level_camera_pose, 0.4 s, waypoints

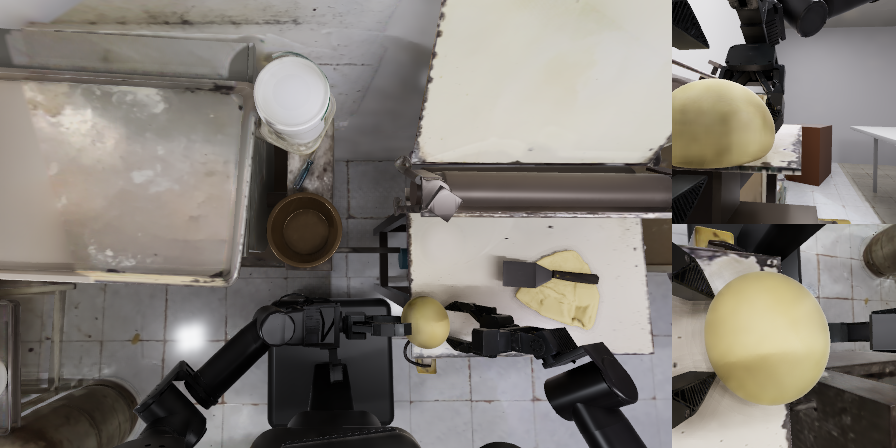R 297 918 -149, -50 87 2, 4 0 100, 65. L 198 882 -147, 100 0 0, 0 100 -1, 103. Camera 931, 2 99 11, 100 -2 0
R574729213450587502504500600065 L550720213600500500500600499103

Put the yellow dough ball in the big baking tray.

R571729213448585501503500600064
